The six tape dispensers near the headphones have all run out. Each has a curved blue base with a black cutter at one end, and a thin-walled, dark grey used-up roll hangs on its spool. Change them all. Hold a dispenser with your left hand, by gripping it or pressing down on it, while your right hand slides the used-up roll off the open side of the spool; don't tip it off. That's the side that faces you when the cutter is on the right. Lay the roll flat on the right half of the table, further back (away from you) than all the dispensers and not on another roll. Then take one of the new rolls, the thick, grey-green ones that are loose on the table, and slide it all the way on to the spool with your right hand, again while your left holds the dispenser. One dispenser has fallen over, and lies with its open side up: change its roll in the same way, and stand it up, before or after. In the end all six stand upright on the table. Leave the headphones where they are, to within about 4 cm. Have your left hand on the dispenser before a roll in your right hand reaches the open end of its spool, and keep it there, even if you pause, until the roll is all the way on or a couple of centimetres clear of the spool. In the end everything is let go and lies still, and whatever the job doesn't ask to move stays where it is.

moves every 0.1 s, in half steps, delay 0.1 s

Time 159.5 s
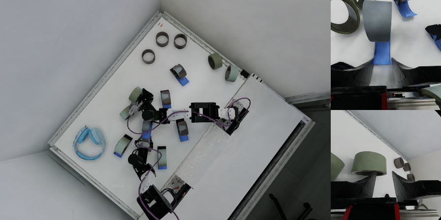C586 R464775298437524574542430558048 L472790231511540591599500489055

R499504506500500497490
R501502504
R501502504
hold
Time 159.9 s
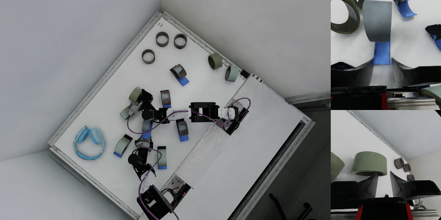C586 R463775299437524574541429558036 L472790231511540591599500489055

R502500499500500500464
R502502499500500500464
R502502499500500500476
R502502499500500500486
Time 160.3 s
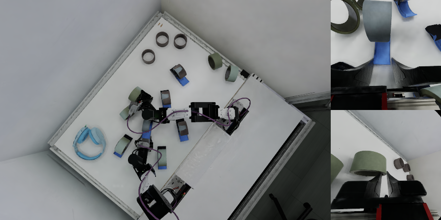C586 R463775299437524574541429557014 L472790231511540591599500489055

R502502499500500500486
R502502499500500500486
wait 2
R502474499500500503490
R502446499501500504490
R502418499502500509490
R503392500502500512490
R515364490499498514490
R526342481497496518490
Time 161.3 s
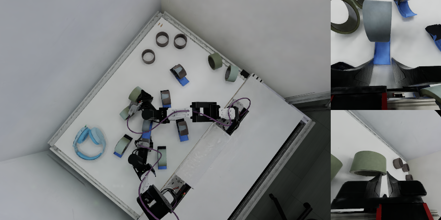C586 R464772299437524574540428557014 L472790231511540591599500489055

R545354463494492521490
R562382452491490520490
R566420439488486517490
R565448427487482513490
